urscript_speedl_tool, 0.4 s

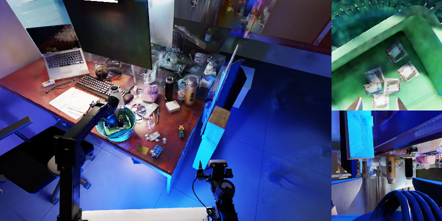R 223 751 303, -4 27 96, -100 -4 -3, 88. L -284 778 540, 1 97 25, 100 1 -8, 30. Camera 839, 1 76 65, 100 -1 0

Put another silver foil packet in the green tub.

speedl(in_tool([0.000, 0.000, 0.000, 0.00, 0.00, 0.00]), a=5) # right
rq_move(0) # right
speedl(in_tool([0.028, 0.049, -0.154, 0.02, 0.06, -0.06]), a=5) # left
rq_move(166) # left
